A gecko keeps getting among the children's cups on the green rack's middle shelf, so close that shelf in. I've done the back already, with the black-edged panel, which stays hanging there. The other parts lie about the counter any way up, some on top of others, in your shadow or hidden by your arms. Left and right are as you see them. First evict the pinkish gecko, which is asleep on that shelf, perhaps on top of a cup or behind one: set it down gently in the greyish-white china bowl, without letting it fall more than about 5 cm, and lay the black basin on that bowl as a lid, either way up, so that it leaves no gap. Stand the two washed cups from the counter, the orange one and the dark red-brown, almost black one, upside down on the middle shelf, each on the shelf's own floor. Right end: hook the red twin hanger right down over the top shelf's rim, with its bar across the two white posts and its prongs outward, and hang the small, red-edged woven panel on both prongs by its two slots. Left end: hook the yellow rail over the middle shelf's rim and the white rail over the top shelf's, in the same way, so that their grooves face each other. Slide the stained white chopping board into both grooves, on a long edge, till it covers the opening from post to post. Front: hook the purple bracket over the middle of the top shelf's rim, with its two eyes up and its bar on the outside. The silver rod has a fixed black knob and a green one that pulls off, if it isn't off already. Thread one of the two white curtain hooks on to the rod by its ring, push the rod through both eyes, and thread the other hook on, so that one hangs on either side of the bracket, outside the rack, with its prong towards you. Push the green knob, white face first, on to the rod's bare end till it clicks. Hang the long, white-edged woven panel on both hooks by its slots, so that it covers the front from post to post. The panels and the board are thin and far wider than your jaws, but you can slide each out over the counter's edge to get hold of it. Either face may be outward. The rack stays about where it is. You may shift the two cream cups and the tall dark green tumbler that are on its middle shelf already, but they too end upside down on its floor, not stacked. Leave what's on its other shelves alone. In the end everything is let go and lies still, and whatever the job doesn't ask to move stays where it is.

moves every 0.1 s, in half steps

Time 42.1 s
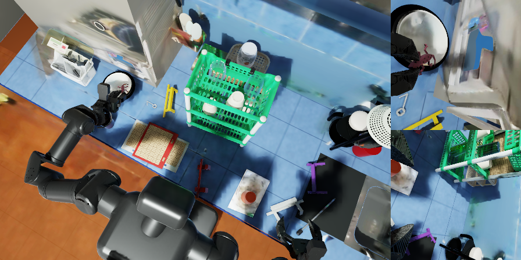C575 R597769241508559581600500491095e540780161 L400820390518567572597499476015e354761271

L415532565489494504490e507486553
L432526551490496503490e509492545
L452514541495496503490
L477508520
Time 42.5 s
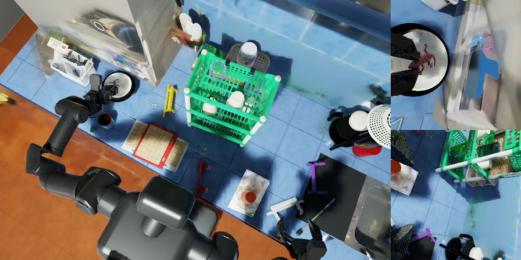C575 R597769241508559581600500491095e540780161 L388824400515571569598500479015e355758279

L492502507
hold
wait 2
L511524499491492500490
L524546498483482502490
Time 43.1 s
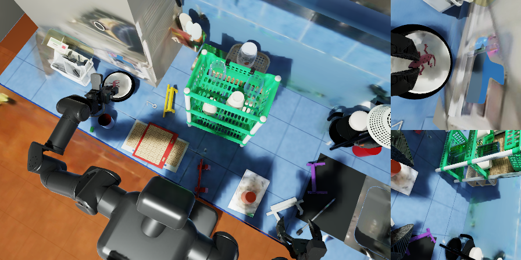C575 R597769241508559581600500491095e540780161 L388826400512573567598500482015e356759281

L525548504489488501490
L518544513
L505550509
L504552507
